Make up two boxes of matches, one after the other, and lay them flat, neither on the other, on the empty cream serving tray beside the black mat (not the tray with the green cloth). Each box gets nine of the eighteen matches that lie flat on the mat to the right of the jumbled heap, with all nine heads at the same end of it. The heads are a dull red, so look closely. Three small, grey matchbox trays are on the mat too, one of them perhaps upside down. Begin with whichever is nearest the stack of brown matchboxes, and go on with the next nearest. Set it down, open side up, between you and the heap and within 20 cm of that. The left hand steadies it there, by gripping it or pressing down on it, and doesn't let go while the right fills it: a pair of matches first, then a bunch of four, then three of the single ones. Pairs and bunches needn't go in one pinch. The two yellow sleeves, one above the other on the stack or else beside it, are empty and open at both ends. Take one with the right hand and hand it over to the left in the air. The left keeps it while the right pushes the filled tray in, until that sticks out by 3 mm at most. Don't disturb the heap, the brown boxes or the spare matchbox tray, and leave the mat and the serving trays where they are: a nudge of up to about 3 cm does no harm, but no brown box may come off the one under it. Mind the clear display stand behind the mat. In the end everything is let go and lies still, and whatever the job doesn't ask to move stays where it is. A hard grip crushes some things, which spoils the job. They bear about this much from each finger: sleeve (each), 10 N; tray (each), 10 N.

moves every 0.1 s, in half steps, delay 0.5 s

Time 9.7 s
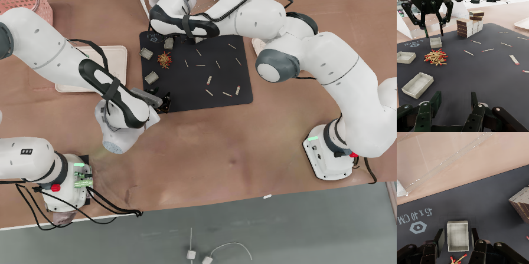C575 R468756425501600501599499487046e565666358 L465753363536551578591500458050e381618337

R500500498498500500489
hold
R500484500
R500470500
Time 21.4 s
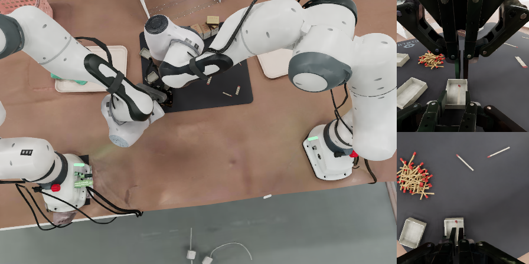C575 R474750373501600500591499459008e572625336 L468757370536550579591500458032e381624343

R626498476500492502500
R627500474500490502500
R626500476500492502500
R612504478500492502500
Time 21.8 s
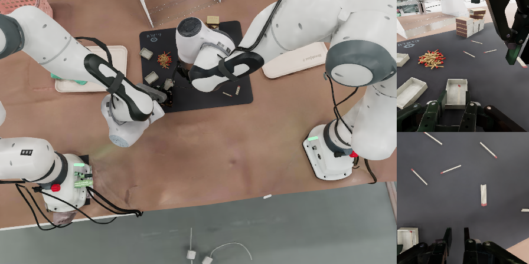C575 R496749370501600500593499464024e584612333 L468757370536550579591500458032e381624343

R596510479500492502500
R555516489
R522518497
R498510500
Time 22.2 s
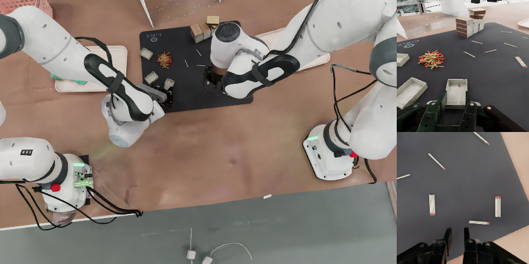C575 R526748364501600500596499470024e600601327 L468757370536550579591500458032e381624343

R498504500
hold
hold
hold
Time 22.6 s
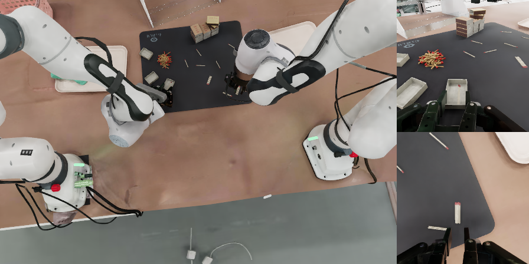C575 R543750361500600500597500474024e609597323 L468757370536550579591500458032e381624343

hold
R503522520500502500500
R506542540500506500500
R507550541
R502538526
R497516507
R499508504
